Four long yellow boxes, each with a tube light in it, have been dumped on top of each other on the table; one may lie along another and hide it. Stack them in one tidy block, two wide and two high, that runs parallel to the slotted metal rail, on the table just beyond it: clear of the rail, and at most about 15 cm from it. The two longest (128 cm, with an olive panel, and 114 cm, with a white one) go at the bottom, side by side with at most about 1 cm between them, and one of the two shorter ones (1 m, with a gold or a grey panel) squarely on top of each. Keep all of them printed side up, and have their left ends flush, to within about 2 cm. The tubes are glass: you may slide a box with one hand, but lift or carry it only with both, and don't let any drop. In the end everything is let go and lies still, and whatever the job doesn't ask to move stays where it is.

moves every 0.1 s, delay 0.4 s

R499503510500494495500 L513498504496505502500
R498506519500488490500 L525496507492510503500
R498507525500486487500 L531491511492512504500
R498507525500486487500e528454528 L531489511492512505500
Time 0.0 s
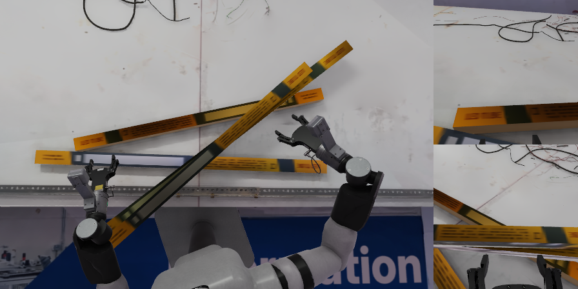C583 R570713292445559559574501567070e608716186 L413742265485556582598499519071e433736139

R498507524500486487500e526448527 L529491509491513507500
R501512523499486485500 L528492508490513508500e435461534
R501511522499486486500 L527492507491513508500e448460538
R501508522500486487500 L527491506492513507500
R501507522501486486500e504438530 L528491504492512506500
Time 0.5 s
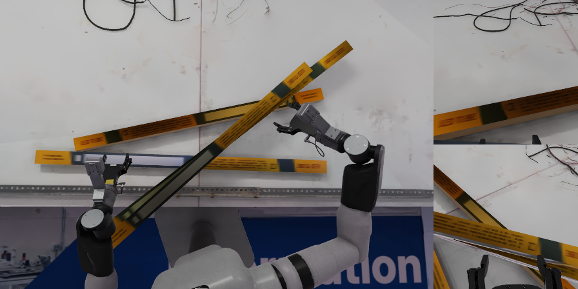C583 R568715302445568548557488581070e616702197 L427741268497566575600503502071e420731148

R502507521500486486500e499425531 L530490504492512506500e478464541
R505510518499486485500 L529491502492512506500e483463541
R505515515499486484500 L528491501493511506500
R505514514499486485500e474444532 L530491499493511506500
R504511514499486486500e471454531 L534491498492512505500e498465539
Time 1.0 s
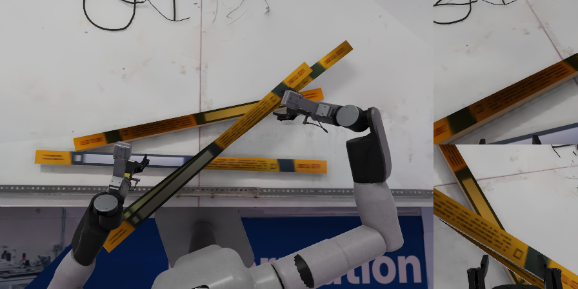C583 R567719313450579535530478593070e621676212 L444738268506578562597510478071e400715166

R510509514500486484500 L533491496493511505500e499461538
R505510511500486485500 L531491495493511505500
R505510509500486486500 L532493493493511505500
R504509509500485487500 L532493493493511505500
R504509508500486487500 L532494491493511504500e512457531
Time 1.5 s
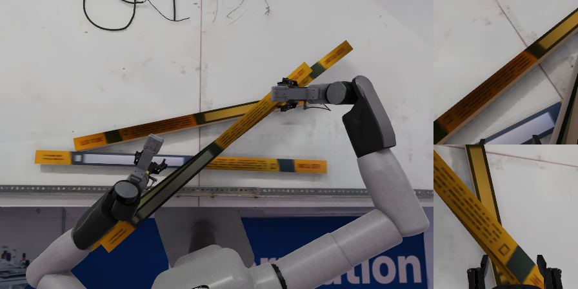C583 R569723320463590524500474597070e612649228 L460736266511588547589512456071e397699185

R504509507500486487500e485504516 L531494491493510504500e514454529
R505509506499485487500e488508514 L527494492494509506500
R503510505499486488500 L529495491494509505500
R503510504500486487500 L528498491495509504500
R504508503500486488500 L524499492495508504500
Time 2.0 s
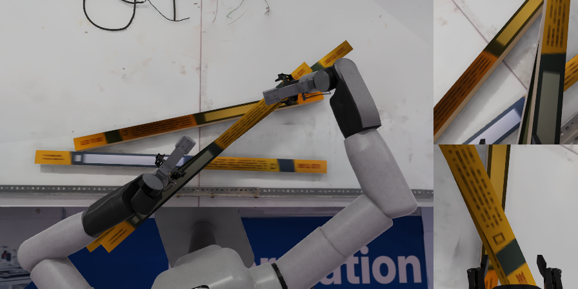C583 R571728325481597517469478592070e601643238 L477733260513594531578509438071e402682201

R504508503500486489500 L517506494496506503500e517475511
R503508503500487489500 L508510499499503502500
R500506501500492494500 L503508499
R497503499 L502504498e502497501
Le501495500
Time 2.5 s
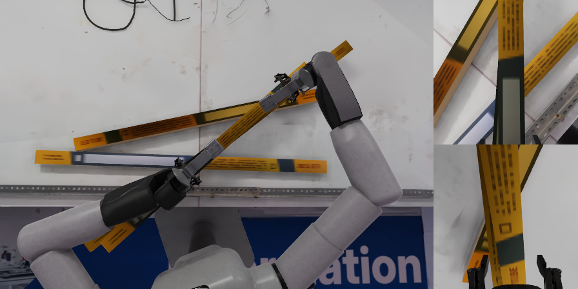C583 R575732328501599514440489579070e596646243 L492733255510598518566507426071e412665211

hold
hold
hold
R499510500 L499509500
R497519500 L498518500
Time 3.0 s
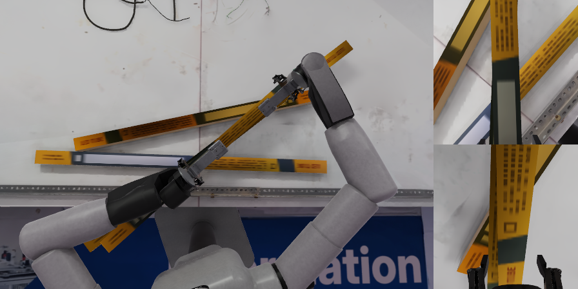C583 R575733328506599514434493575070e595649245 L492735254510598517566507425071e414663213

R499523499 L499522497e501502501
R499521499 L500521497e503495502
R500516499 L497515500
R500513499 L498513500
R500508500499501500494 L500508499500500501494e503495502
R500504500499501500494e501506501 L500504499499500501494e503492502
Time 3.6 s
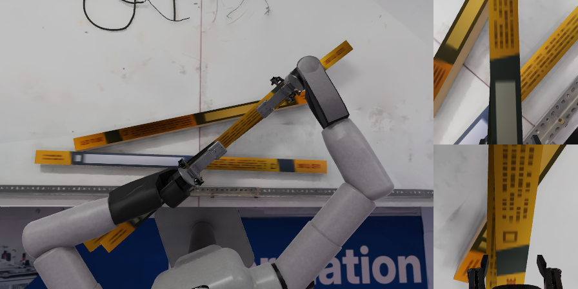C583 R574739328505599515434492575070e595651246 L492741254510598517566506425071e414665213

R500501500500500500488 L499499501500500501488
R501501500500500500488 L499500501500500500488
R500501500500500500488 L499500500500500500488
R500500500500500500488 L500500499500500500488
R500500500500500500488 L500500500500500500488
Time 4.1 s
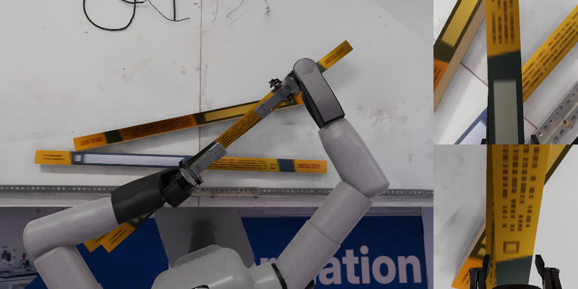C583 R574743328505599514434493575064e594654246 L492745254509598517566507425064e415664213

R500500500500500500488 L500500500500500500488
R500500500500500500488 L500500500500500500488
R500500500500500500488 L500500500500500500488
R500500500500500500488 L500500500500500500488
R500500500500500500494 L500500500500500500494
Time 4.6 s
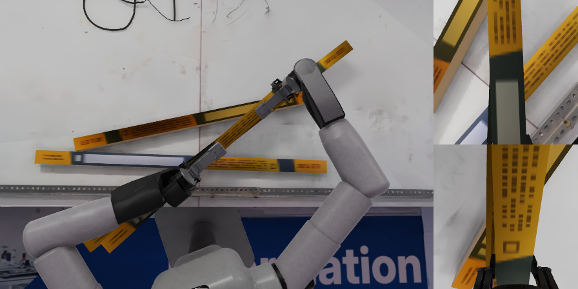C583 R574743328505599514434493575045e595654246 L492745254509598518566508425046e415664213

R500500500500500500494 L500500500500500500494
R500500500500500500494 L500500500500500500494
R500500500500500500504 L500500500500500500504
hold
hold
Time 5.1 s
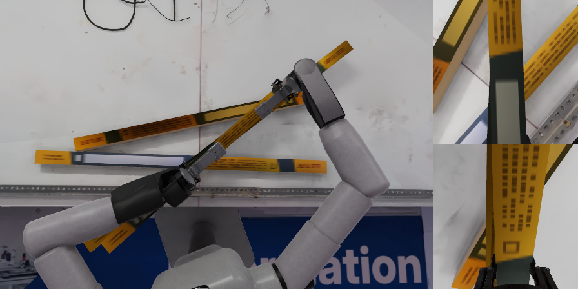C583 R574743328505599514434493575042e595654246 L492745254509598518566508425042e414663213

R503492493499503500500 L497491500499502499500
R506483486498505499500 L494482500498505499500
R512482473498510499500 L488480504498510498500e488486491
R518486460497515499500 L484484505497514498500e489474489
R518492452497516500500 L483490505496515499500
R516495453498516500500 L484494507497516499500
R514498450498515500500 L485497507497516499500e502471494
R512498450498515501500 L486497507498516499500e508462495
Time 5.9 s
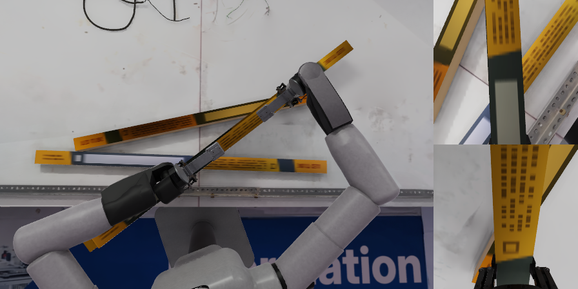C583 R579739319510599509443498582042e601652241 L489740254513598513557503418043e412660211

R502497450499515502500 L480496509500516501500
R494494451501515501500 L476496509500515501500
R477494465508511503500 L466498511506511503500
R463495479514508504500 L457500513513507504500
R455495493519506505500e503485484 L453500515517504504500
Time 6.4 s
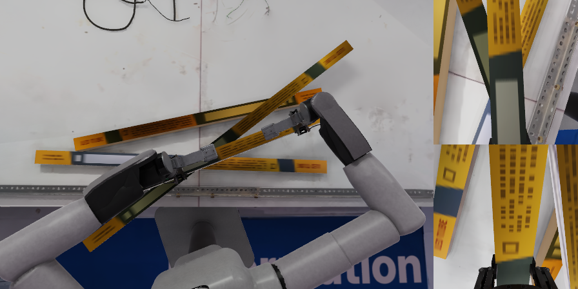C583 R587739293513599500469504595042e615654225 L482738257518598503531497405043e410647207

R458495500520503505500e500483491 L457500514518503503500
R460497503517502502500 L459498514516503502500
R453499505514501502500 L453499514513502502500
R447501509507500503500 L448500514507500501500e478509474
R446505509e463468551 L447501511e482510479
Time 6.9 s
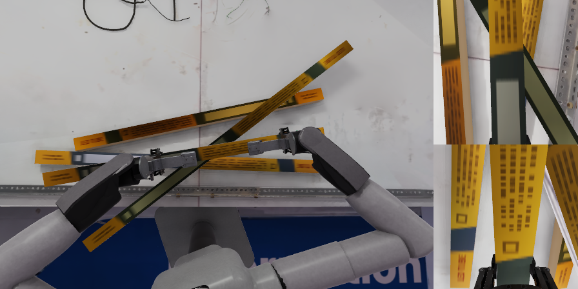C583 R573738282509598517486484598042e620653215 L464738264513597519515517403042e403641198

R463506508e467470542 L466502507
R479507505499499497500e478485527 L483502503
R495506499 L497501500
R500502499
hold
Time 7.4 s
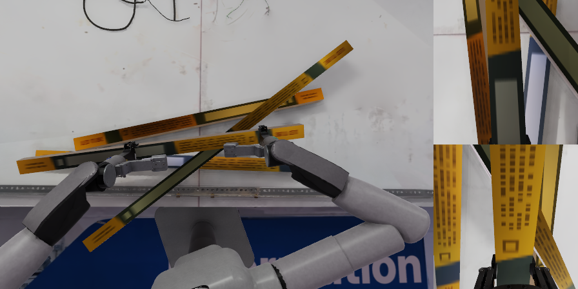C583 R553736286505594533490468594042e616652223 L443737271513593533511532406043e393643187

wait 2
R508500502504500501500 L510499504503501501500
R517500505507500501500 L518499507506501501500
R521500504507501502500 L522501505507501501500
R520499505507501502500 L522501505507500501500
R519499505507501503500 L522501505507500502500
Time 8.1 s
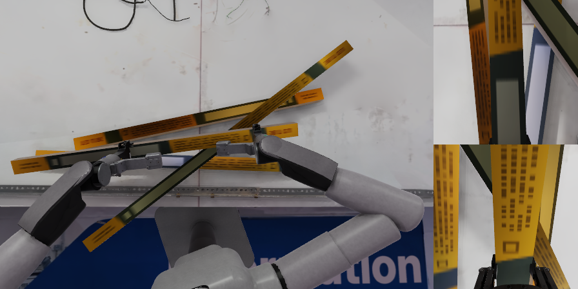C583 R550737287507594533488468594042e612651228 L440737272512593534512533406043e392644186

R518499506508501504500 L521501506507500502500
R509501503505501504500e506558472 L511502502504500501500
R503504497501502504500 L505502498e499506501
R500502498 L502501498
L501501499
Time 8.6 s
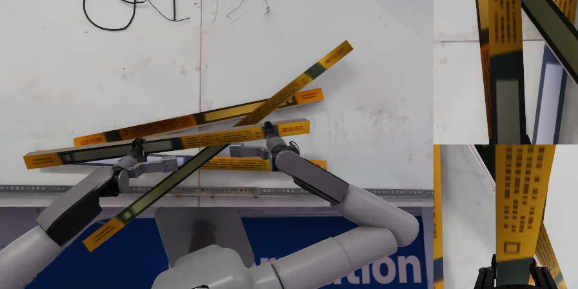C583 R561737290507589546487455589042e621667216 L451736276511588547511546412043e394646190

L501501499
hold
hold
hold
hold
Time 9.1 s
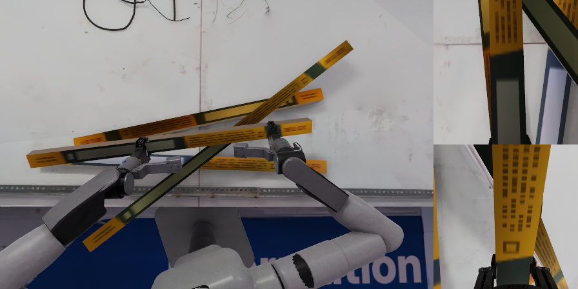C583 R563737290505588548490453588043e622681210 L453737276510587549511548413043e394648190

hold
R487499511504500500500 L489500509504500501500
R474499522509499501500 L476500518509500502500
R472495526509498499500 L473500520509500500500
R463494531509498501500e477549526 L466500521507498501500
R454494533508498502500e469550533 L459500521505496502500
R451494531506498503500 L456501519504496501500
R454494523502498502500 L457502514501497500500e492507490
R457496517 L460502509498498500500
R473496511e480502522 L474501506
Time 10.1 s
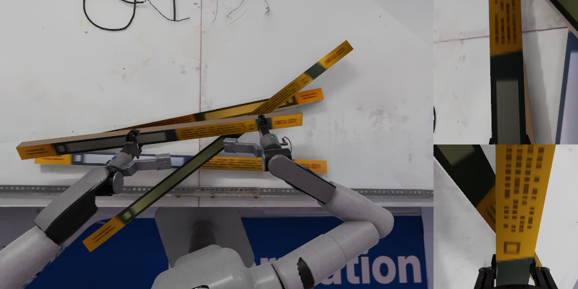C583 R553739299505582556488444582042e617685219 L443737285510581558509558419042e391650187

R489495505e494496509 L490500503
R499497502 L500499500
R500498501
R500498501
R500498501
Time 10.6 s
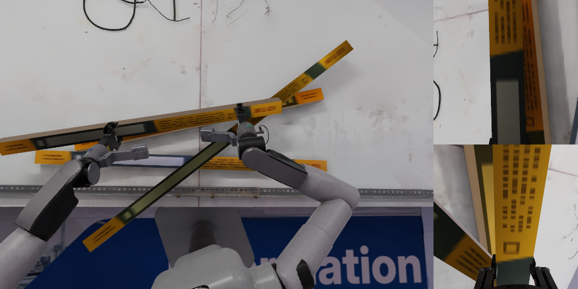C583 R536738308502581558487442581042e604695233 L426737290507580559512558419043e389652184

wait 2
R477500502494499499500 L478501498495499499500
R455500504489498498500 L457502497490498497500
R445492506486497497500 L447498497486497497500
R447490503484497496500 L448496494483496497500
R454493503484497496500 L456498494483497497500e506504513
R459499501484497496500 L461504493483497497500e508510519
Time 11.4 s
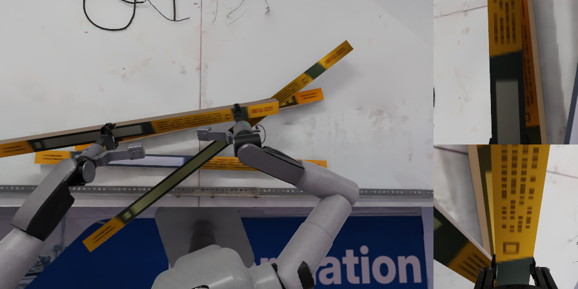C583 R531740307503585553487448584042e600691238 L421739289508584554513553416043e389651184

R467514499484498496500 L468519492484497497500
R471525499485498496500 L472529493485497497500
R482529498490499497500 L482531495489498498500
R490526499495500498500 L490528499494499499500
R497517498e491500501 L497516499
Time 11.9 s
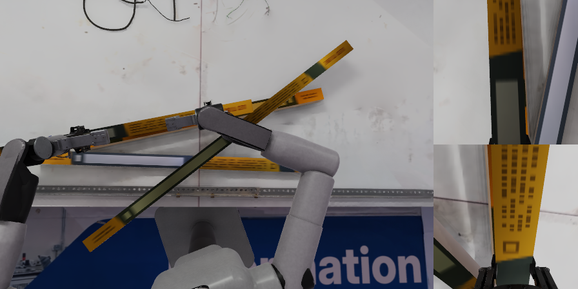C583 R508741306506597524481478596042e576673256 L399740283512596525518523404042e391652188

R499508498e496496501 L499507499
hold
hold
hold
hold
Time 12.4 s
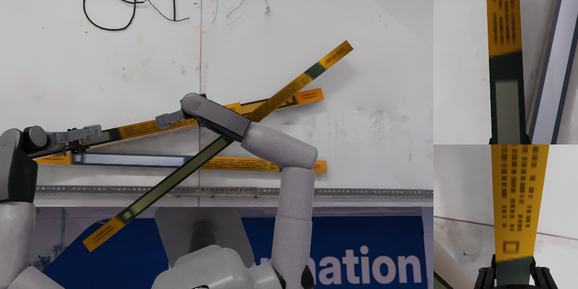C583 R501752306509599511479491597042e563673259 L393751281514598512520509402043e396660197

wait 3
R500501499 L499501501
R499503499499500500500 L499503501
R499504499 L499503501499500500500
R500505498e496490501 L499503500
R500505499e496487501 L500504500
R501502501 L500504501
R501503501 L500504501
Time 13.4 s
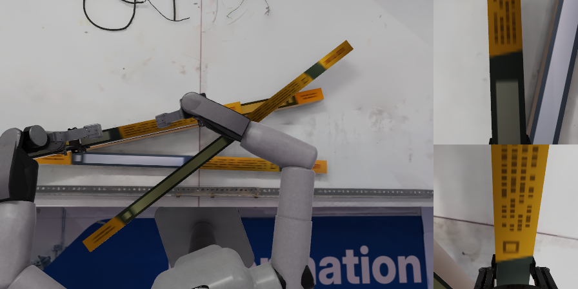C583 R501752306509599511479491597042e563672260 L393752282514598512520509403042e396660198

R500504500 L500504500
R500505500e495492500 L500505499
R500506500e495490500 L500505499
R500500500500500500500 L500500500
hold
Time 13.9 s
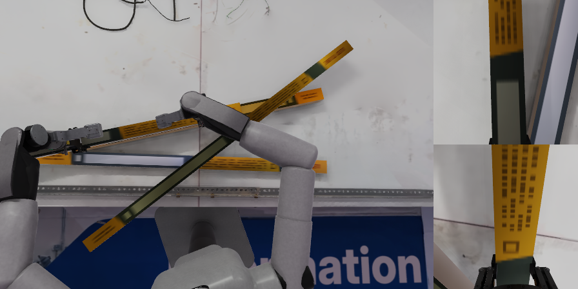C583 R501753306509599511480491598042e562669260 L393753282514598512521509403043e397661198

hold
hold
R500501500500500500528 L500500500500500500529
R500501500500500500528 L500501500500500500529
R501501500500500500520 L498501500500500500520
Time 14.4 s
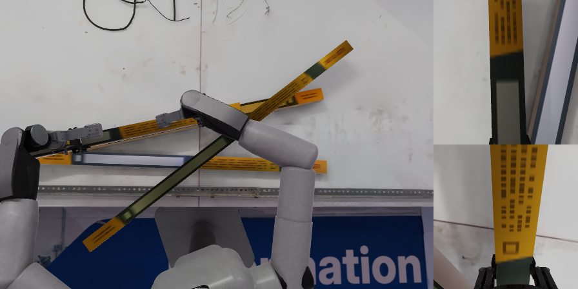C583 R501754306509599510480492598042e561666260 L393754282514598512521509403042e397662199

L497501499
L498500499
hold
hold
hold
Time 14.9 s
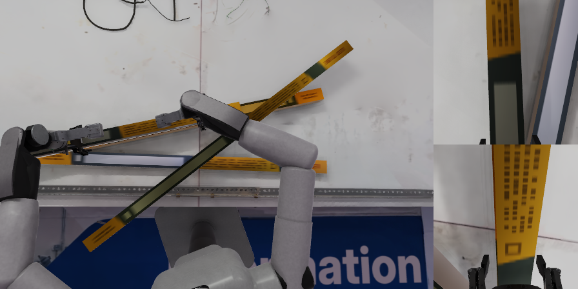C583 R500754306509599510480491598069e561666260 L393754282515598512520508402070e397662199

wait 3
R500486500 L499489501
R501471500 L500479500
R515464497501494499500 L511475498500497500500
R530468493500489499500 L523476494500495500500
R536482491499488499494e534473490 L540486488499493500494
R535494491500489499494e530477489 L550495483499491500494
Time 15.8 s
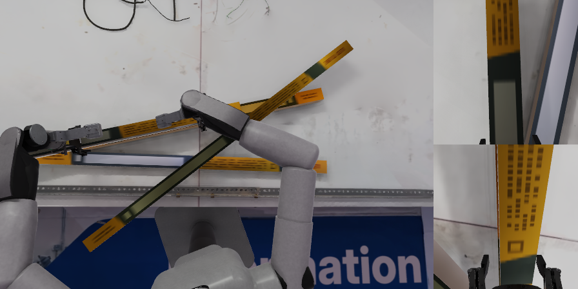C583 R501751305509599509480493598069e562664259 L393751282515598511520508402070e397660198

R533499492501490498495 L556500476498492500495
R529500492500492498500 L554500472498492499500
R524500493499493499500 L552500469498492499500
R522501493499493499500 L550501467499493500500
R521501494500493499500e515488491 L549501465499494500500
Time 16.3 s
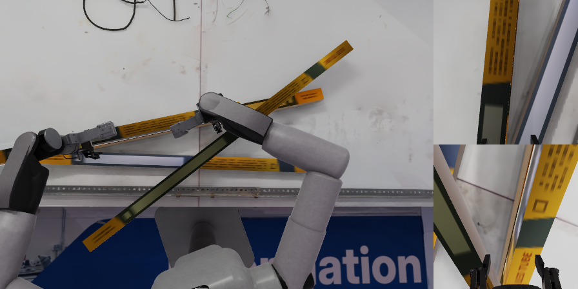C583 R514743300509599510462494592064e575654256 L408745277512599512534507406065e393653192

R520501494500494499500e513487491 L549501463498494499500
R519498496500495499500 L547502461498495499500
R517499496500495499500 L546502460498495499500
R516500496500495499500 L546503459498495499500
R516500495500495500500 L546503458498495499500
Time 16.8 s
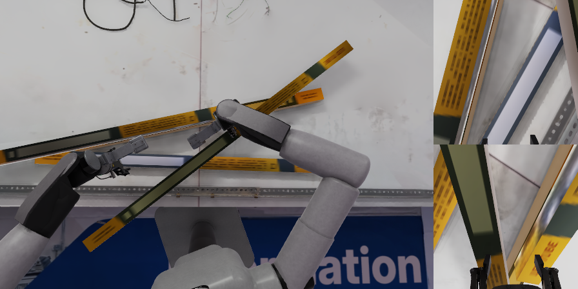C583 R526744296509599510450496586063e585651251 L432745261509599512549506413064e390652186

R514500496500496500500 L541503462499496499500
R512500497500496499500 L534501466499497500500
R507499498 L521501478e506492508
R503499500 L508501492e504491505
hold
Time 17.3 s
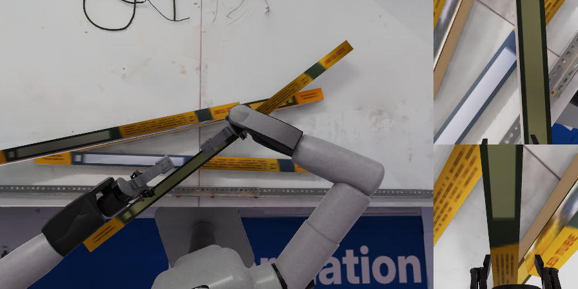C583 R534744294509599510442497581063e591650248 L453746242509599511559503419064e388659186

hold
hold
hold
hold
hold
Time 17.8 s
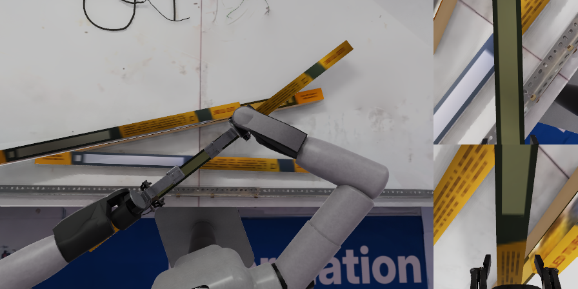C583 R536745293509599510439497579063e593650246 L460746235509599510561503420064e390657188

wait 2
R500508500 L501509500
R500517500500501501500 L501518499501500501500
R501522498 L501523497e505497508
R501521498 L501521497e506493509
R500517498 L497515500
R500514498 L498513500
R501509498499500500494 L500508499499499500494e504494504
R501504499500500500494 L500504498499499500494e503492503
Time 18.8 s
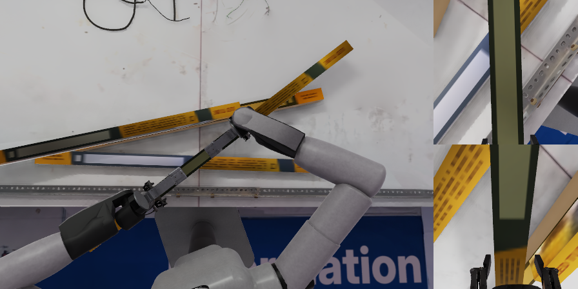C583 R536750293508599511440496580063e593652247 L461752235509599511560503420064e391658190

R500502499500500500488 L498499501500500500488
R500502499500500500488 L499500501500500500488
R500501499500500500488 L499500501500500500488
R500501499500500500488 L499500500500500500488
R500501499500500500488 L500500500500500500488
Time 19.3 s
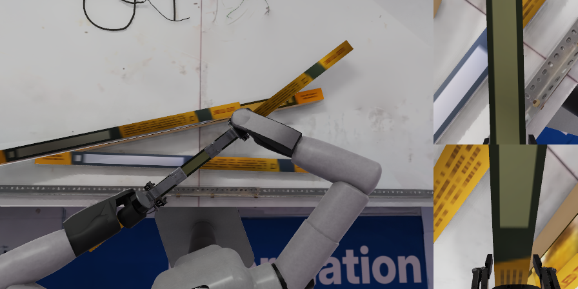C583 R536754293509599511440497580057e592653248 L461757234508599510560503420057e393656192

R500501499500500500488 L500500500500500500488
R500501499500500500488 L500500500500500500488
R500500500499500500488 L500500500500500500488
R500500500499500500494 L500500500500500500494
R500500500500501500494 L500500500500500500494
